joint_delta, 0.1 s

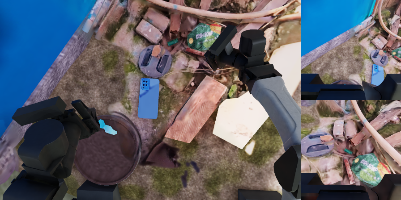R joints 11 156 116 -9 -31 -29, 590 -127 37, 47 61 -64, 78 -62 -1, 50. L joints -11 86 68 -33 -17 -21, 372 270 271, 65 17 -74, 28 -96 2, 55. Camera 420 37 760, -1 9 -100, 0 -100 -9

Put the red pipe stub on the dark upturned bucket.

R503517510501496496499 L555534587509664701501
